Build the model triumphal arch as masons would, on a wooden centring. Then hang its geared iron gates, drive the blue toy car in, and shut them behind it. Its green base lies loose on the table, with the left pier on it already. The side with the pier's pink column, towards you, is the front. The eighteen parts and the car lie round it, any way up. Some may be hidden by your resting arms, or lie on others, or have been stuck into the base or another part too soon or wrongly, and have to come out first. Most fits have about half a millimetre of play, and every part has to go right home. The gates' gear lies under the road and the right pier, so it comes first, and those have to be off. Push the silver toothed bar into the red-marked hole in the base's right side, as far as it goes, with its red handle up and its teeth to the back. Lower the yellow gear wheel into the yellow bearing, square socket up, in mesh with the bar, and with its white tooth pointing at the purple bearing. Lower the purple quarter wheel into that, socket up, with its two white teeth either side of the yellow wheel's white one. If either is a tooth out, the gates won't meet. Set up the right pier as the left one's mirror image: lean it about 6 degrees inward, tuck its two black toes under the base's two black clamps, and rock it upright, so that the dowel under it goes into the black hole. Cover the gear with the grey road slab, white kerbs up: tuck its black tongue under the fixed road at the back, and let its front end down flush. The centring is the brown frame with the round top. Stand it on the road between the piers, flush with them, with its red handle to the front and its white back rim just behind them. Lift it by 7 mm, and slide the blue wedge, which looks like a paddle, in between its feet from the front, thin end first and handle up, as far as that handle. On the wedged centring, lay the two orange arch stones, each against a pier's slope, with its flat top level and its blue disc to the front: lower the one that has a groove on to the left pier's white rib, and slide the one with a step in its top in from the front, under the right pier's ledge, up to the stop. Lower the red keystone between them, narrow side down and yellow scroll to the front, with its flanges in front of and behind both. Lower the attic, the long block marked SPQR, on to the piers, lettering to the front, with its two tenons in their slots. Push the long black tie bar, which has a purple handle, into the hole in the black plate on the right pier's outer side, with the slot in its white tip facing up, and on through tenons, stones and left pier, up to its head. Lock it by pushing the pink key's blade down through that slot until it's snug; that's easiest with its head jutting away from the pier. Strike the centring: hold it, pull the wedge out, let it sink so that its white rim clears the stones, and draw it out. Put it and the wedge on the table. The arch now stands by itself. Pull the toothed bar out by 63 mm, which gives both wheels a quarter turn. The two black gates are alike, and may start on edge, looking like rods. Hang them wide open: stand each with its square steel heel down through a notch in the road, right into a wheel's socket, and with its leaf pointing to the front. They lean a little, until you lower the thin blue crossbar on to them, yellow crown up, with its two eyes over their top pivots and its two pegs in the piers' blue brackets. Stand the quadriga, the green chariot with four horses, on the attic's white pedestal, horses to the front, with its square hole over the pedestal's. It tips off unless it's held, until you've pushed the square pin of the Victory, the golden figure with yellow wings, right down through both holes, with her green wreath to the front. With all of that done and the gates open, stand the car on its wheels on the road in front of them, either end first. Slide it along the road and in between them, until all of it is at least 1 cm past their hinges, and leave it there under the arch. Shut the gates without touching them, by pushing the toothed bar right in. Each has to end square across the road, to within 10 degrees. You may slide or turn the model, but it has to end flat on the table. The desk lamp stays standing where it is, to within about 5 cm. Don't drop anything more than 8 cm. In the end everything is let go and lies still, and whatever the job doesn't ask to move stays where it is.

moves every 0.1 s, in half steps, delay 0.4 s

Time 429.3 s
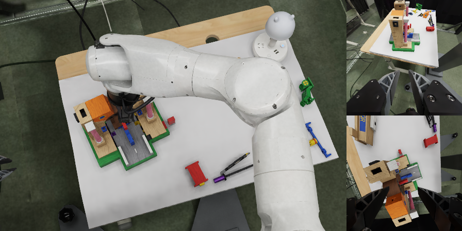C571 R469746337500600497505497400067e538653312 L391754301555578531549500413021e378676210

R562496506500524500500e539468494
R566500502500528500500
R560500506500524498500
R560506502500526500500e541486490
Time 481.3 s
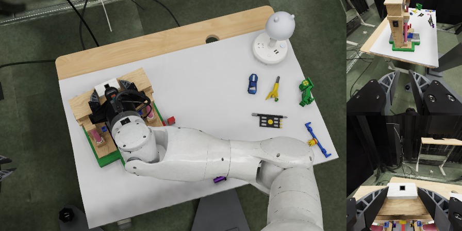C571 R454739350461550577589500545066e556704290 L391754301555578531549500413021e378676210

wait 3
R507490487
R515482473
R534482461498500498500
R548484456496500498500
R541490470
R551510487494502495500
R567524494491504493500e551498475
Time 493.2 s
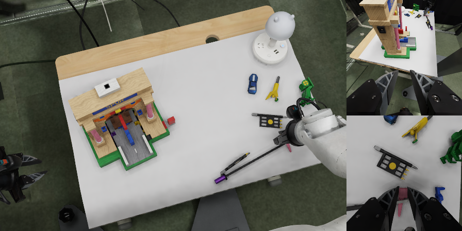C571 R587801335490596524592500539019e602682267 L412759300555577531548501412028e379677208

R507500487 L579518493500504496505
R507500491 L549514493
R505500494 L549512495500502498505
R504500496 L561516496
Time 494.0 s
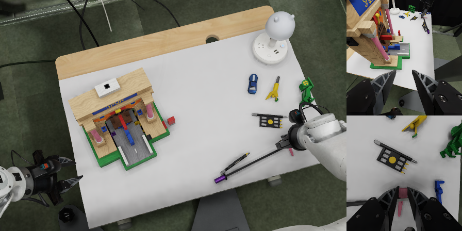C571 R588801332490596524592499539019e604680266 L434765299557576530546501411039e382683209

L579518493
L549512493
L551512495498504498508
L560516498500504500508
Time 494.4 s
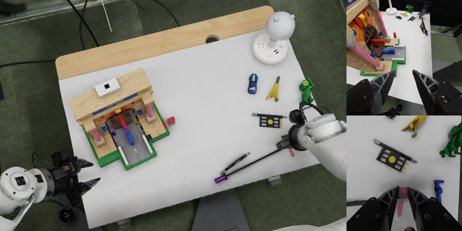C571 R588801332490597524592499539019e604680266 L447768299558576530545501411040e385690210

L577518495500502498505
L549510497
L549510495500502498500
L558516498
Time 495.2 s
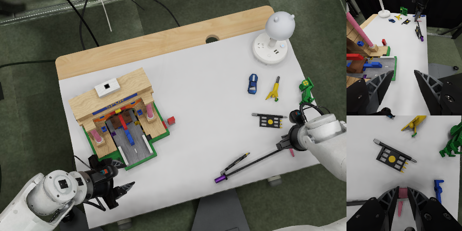C571 R589801332491597524592499539019e604680266 L468774298559575529543501410048e392700214

L577518491500504498500
L547512494
L545514496e532524503
L558518499500500498500e542530506
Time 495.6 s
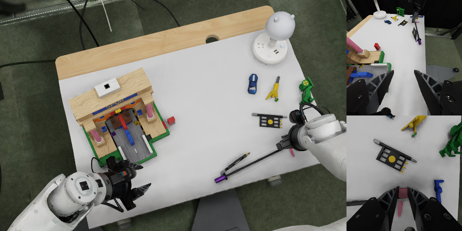C571 R589801332491597524592499539019e604680266 L479776298560575529542501409048e398705217

L577518493
L545514494
L547514492500502500500
L558518498
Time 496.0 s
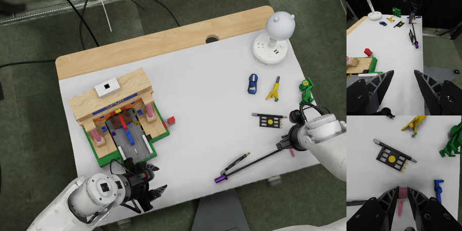C571 R589801332491597524592499539019e604680266 L491779297561574528541501409048e404711219

L577518491498504498500
L547512494
L543514496
L548516501502500500500
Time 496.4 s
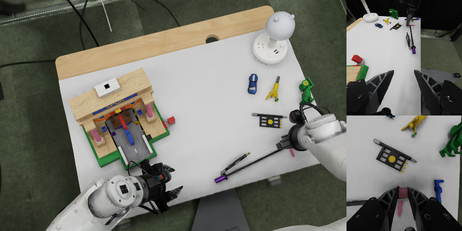C571 R589801332491597524592499539019e604680266 L502782297562573528540501409048e411715221

L557514495
L545514496
L534516499
L524518500500502500500
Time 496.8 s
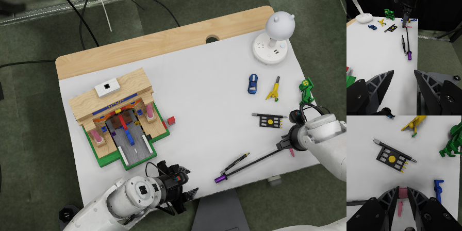C571 R589801332491597524592499539019e604680266 L513785296563573528539501408048e419718224

L518516502
L514512503
L512508503
L510508501
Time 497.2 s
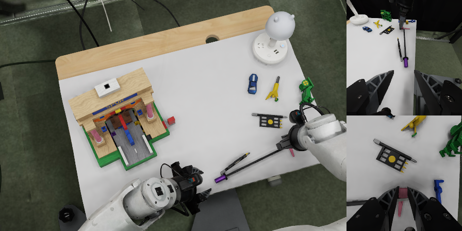C571 R589801332491597524592499539019e604680266 L521788296563572527539501408048e425721226

L510508503
L510508503
L510506503
L508504501
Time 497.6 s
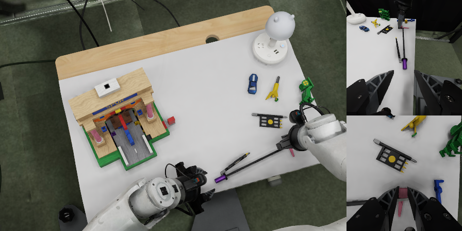C571 R589801332491597524592499539019e604680266 L524790296563572527538501408048e429721227

hold
hold
hold
hold
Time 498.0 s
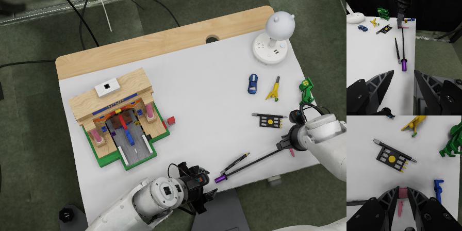C571 R589801332491597524592499539019e604680266 L526791296563573527538501408048e430721228

R503500494 L506508505500500498476
R505500488 L513516507500500498476
R508502483 L515520507500500498487
R508502481 L515518507
R505502486 L513520507
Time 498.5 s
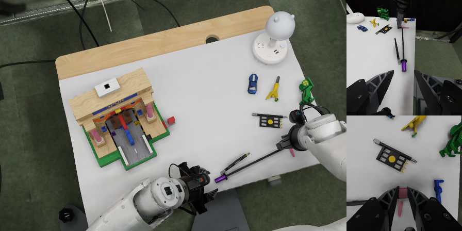C571 R589801332490596524592499539019e604679266 L526792297564572527538501408043e431722228

R503500492 L515518507
L510512505
L508510505
L508510505
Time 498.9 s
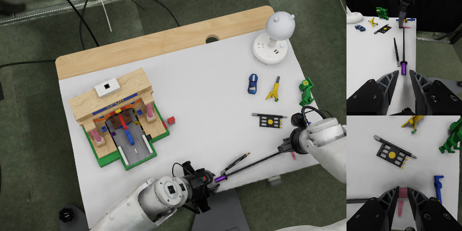C571 R590801329490596525592499538019e605678265 L529795298565571527538501408025e434722229

L508510503
L506510503
L506508505
L508508505
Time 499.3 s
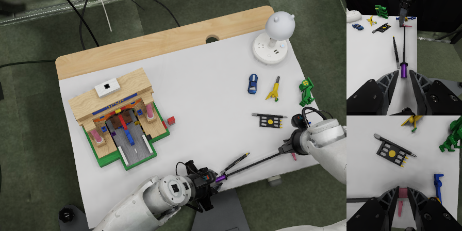C571 R590801329491596525592499539019e605678265 L532798299565571527538501408025e438722231

L508508503
L504504500500500500475
L500502500500500500475
L500500500500500498487
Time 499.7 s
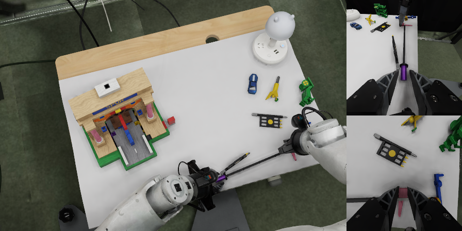C571 R590801329491596524592499539019e605678265 L533799300565571527538501408025e439722232

L500500500500500500487
L498500500500500500487
hold
hold
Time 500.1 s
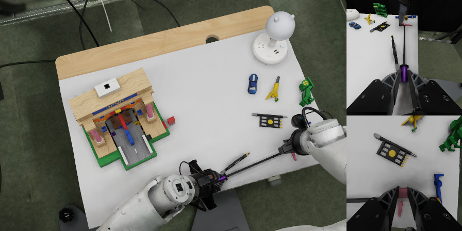C571 R590801329491597524592499539019e605678265 L534800300565571527538501408014e440722233

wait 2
R497502506
R495502512
R492500517
R490500519
R490500521
R488500523
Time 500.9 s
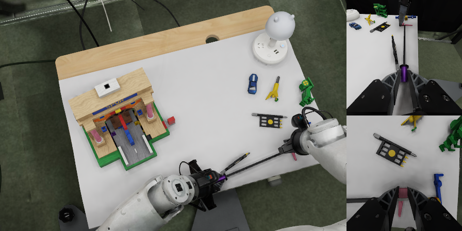C571 R590801329491597524592499538019e605678265 L534800300565571527538501408014e440722233

R488500523
R488500523
R488500521
R488500519
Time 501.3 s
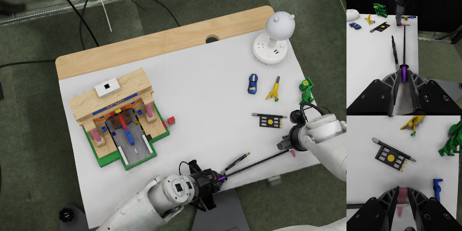C571 R589801332491597524592499538019e604680266 L534800300565571527538501408014e440722233

R488500517
R491500515
R491500515
R491500513
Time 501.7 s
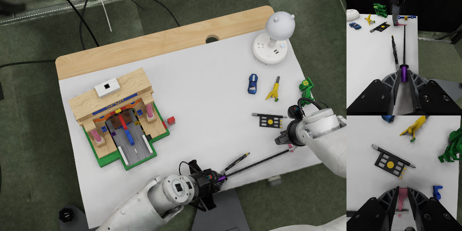C571 R588801336491597524592499538019e602682267 L534800300565571527538501408014e440722233

R493500511
R495500508
R496500504
hold
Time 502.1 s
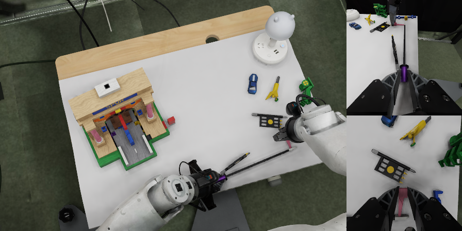C571 R587801338491597524592499538019e601683268 L534800300565571527538501408014e440722233

hold
L500500500500500500514
L500500500500500500511
L500500500500500500509
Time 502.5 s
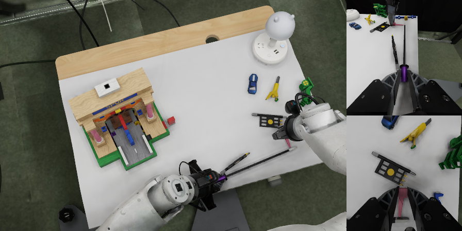C571 R586801339491597524592499538019e601684269 L534800300565571527538501408014e440722233

hold
hold
hold
hold
hold
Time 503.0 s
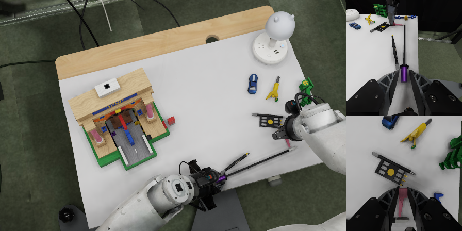C571 R586801339491597524592499538019e601684269 L534800300565571527538501408024e439722232

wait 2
L490488497
L481478492
L461462486
L448450481
L437458490
L436470498500498500500
L429478503
L458486502
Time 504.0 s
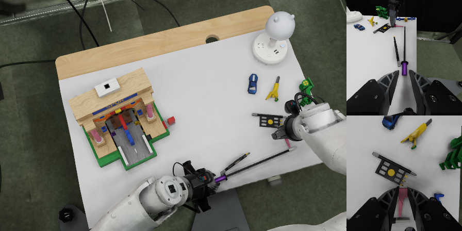C571 R586801339491597524592499539019e600684269 L528795298565571527538501408024e433722229

L455488504500498502500
L444480501
L425480505
L455486506
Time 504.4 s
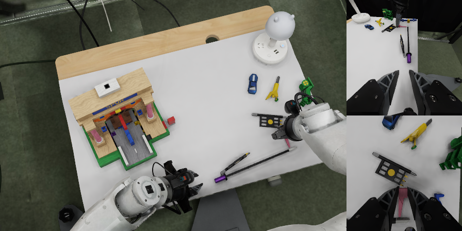C571 R586801339491597524592499539019e600684269 L515789297564572527539500408024e421719225

L455486506500498502500
L443480503
L425480507
L455486506502498502500
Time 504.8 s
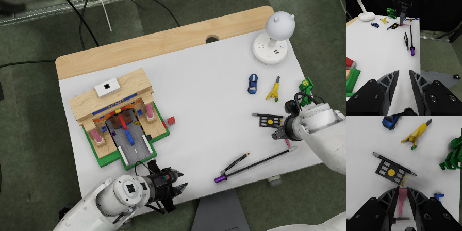C571 R586801339491597524592499539019e600684269 L503786298563572528540500408024e413716222

L455486504e480488482
L444480501
L425482505500496502500
L453488504
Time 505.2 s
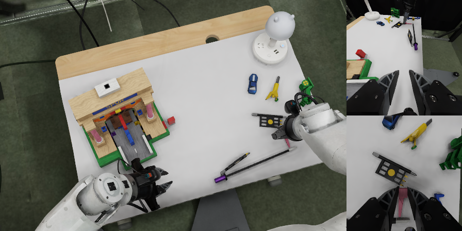C571 R586801339491597524592499539019e600684269 L491783298562573528541500409024e406712219

L456486502
L444482499
L425480503500498504500
L453488504
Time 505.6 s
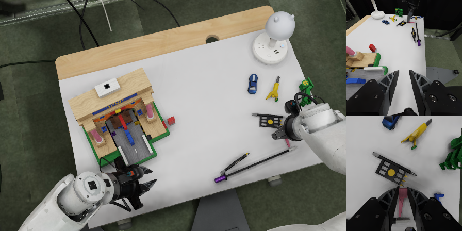C571 R586801339491597524592499539019e600684269 L481780298562573529542500409024e401708217

L455486506
L443482503500498500500
L425480507
L453486504
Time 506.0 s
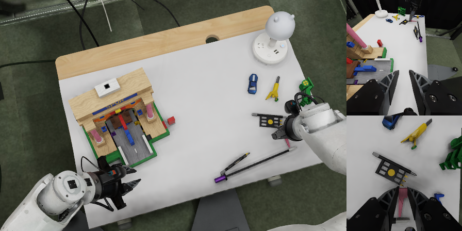C571 R586801339491597524592499539019e600684269 L470777298561574528542500409024e395703214

L453488504500498502500
L442484502
L425480505500498504500
L449488503
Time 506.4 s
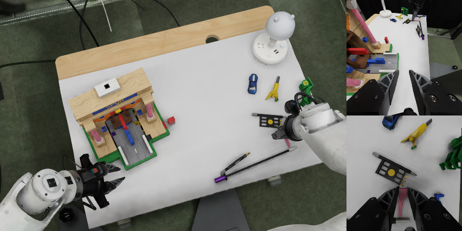C571 R586801339491597524592499539019e600684269 L459773299560574529543500410024e391698212

L451488505
L442484502500498500500
L423480507
L451488503
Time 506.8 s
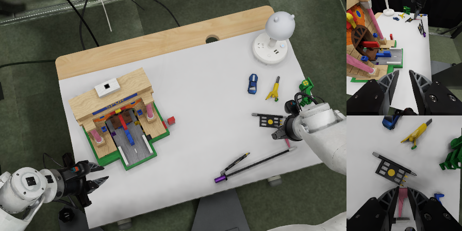C571 R586801339491597524592499539019e600684269 L448770299559575529544500410024e387693210

L449488505500498504500
L440484502
L423480507500496502500
L451488505
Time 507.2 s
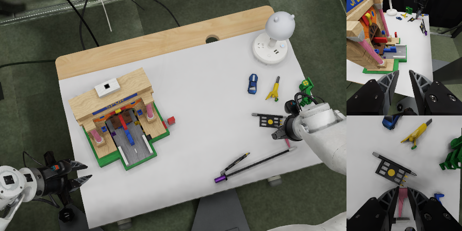C571 R586801339491597524592499539019e600684269 L437767299559575529545500411024e384688209

L451488505
L440484502500498502500
L421480507500496504500
L451486503e498498496
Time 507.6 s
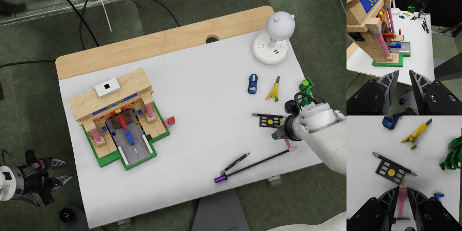C571 R586801339491597524592499539019e600684269 L426764299558576529546499411024e382684208

L451486505e500500496
L442486502500498502500
L429484505
L449486505
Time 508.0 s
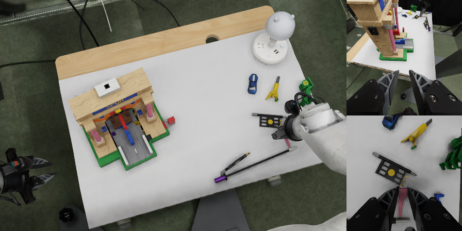C571 R586801339491597524592499539019e600684269 L415761300557577529547500412024e381681207

L459490504
L464490503500498500500
L463490505
L470492503
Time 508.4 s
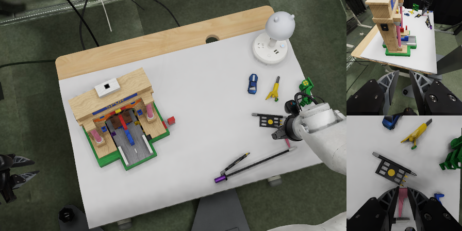C571 R586801339491597524592499539019e600684269 L404758300556577530547500412024e380680208

L476492502
L482494502
L484496502500498502500
L484496502
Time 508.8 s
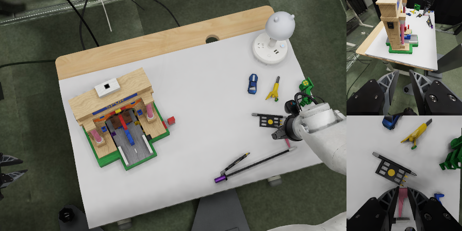C571 R586801339491597524592499539019e600684269 L397756300556577530548500412024e380680208

L482496502
L482496502
L490498503
hold
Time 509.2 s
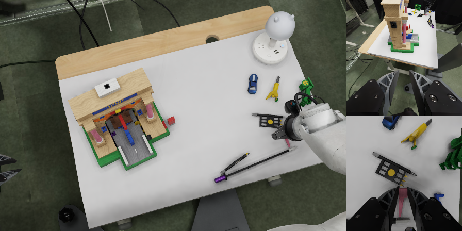C571 R586801339491597524592499539019e600684269 L394755300555578530548500413024e380679209

hold
hold
hold
R500478500
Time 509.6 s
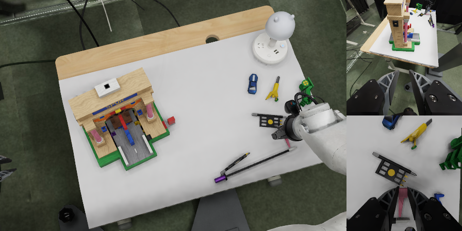C571 R586801339491597524592499539019e601683269 L391754300555578530549500413024e380679209

R500456500
R498442502506500499490
R490440501513498495490
R468448495523492492490
R452456493531488489490
R443464485531488489490
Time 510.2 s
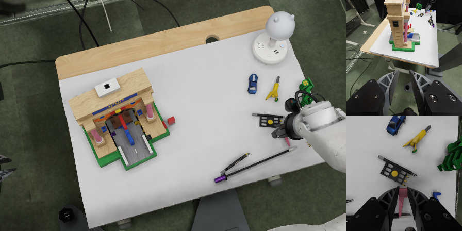C571 R584796339490596525592500538019e603680268 L391754301555578531549500413024e380679209

R441464484531488489490
R439464486531488489490
R437466486533488489490
R437466488533488491490
